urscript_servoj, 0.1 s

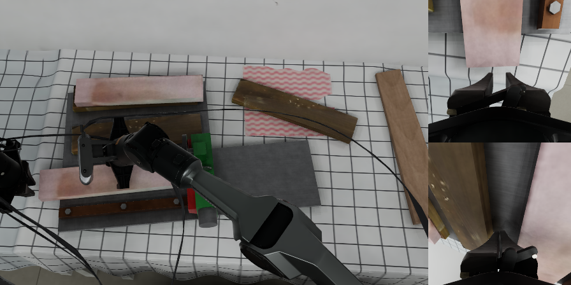R joints 58 153 -145 4 49 -52, 337 264 48, 25 54 -81, -91 -16 -39, 0. L joints 25 98 -53 -8 51 -67, 249 420 50, 0 -9 -100, -98 -18 2, 16. Camera -12 -8 876, 43 6 -90, 8 -100 -2
servoj([1.0138, 2.6678, -2.5226, 0.0641, 0.8530, -0.9022]) # right
rq_move(255) # right
servoj([0.4428, 1.7160, -0.9242, -0.1368, 0.8899, -1.1767]) # left
rq_move(214) # left

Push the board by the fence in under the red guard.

servoj([1.0342, 2.6031, -2.3511, 0.0545, 0.7590, -0.8830]) # right
rq_move(254) # right
servoj([0.4099, 1.7053, -0.8856, -0.1478, 0.8482, -1.1975]) # left
rq_move(215) # left
